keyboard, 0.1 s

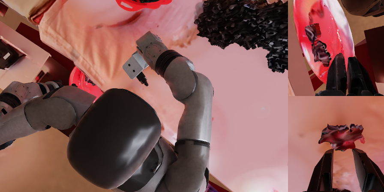R 36 1056 308, 14 98 14, -62 -2 78, 25. L -194 1120 218, 54 82 19, -71 57 -42, 2. Camera 1072, 0 98 18, 100 0 0

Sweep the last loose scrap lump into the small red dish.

R> a5 s4 k1 e1 j1 x1 L> x2
